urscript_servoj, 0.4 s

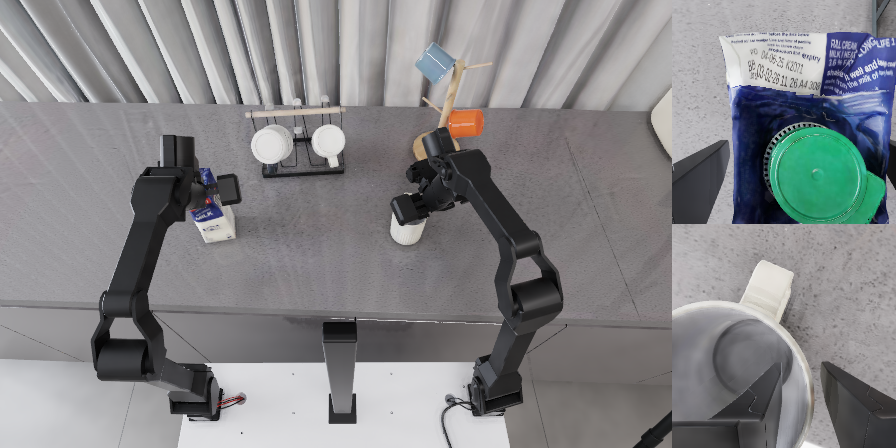R joints 14 105 95 -63 -3 -7, 394 -195 78, 27 12 -96, 36 -93 -1, 22. L joints -2 87 86 -54 -7 -10, 390 305 155, 57 10 -81, 18 -98 0, 84. Camera -136 3 870, 53 1 -85, -1 -100 -2
servoj([0.2359, 1.8312, 1.6516, -1.1000, -0.0471, -0.1255]) # right
rq_move(191) # right
servoj([-0.0419, 1.5233, 1.5002, -0.9381, -0.1257, -0.1778]) # left
rq_move(6) # left

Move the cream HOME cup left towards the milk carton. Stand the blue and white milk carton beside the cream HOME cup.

servoj([0.2391, 1.8344, 1.6390, -1.0862, -0.0416, -0.1254]) # right
rq_move(255) # right
servoj([-0.0395, 1.5254, 1.4755, -0.9087, -0.1244, -0.1760]) # left
rq_move(109) # left
